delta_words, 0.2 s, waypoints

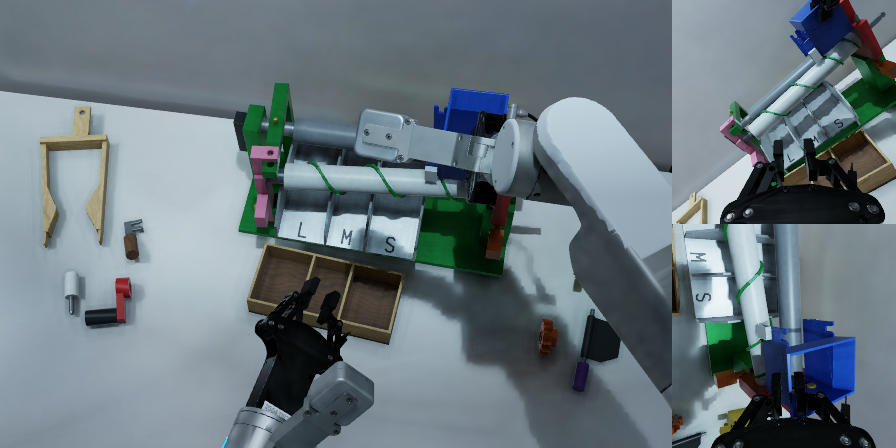R 139 839 549, -12 82 56, 14 -54 83, 11. L -17 890 415, 34 5 94, 78 54 -31, 18. Camera 1043, 0 87 49, 100 0 0

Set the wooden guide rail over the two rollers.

R right 1 up 11 near 5 tipaway 0 close 1 L left 24 down 7 away 16 tipnear 2 ccw 3 tipright 1 close 1
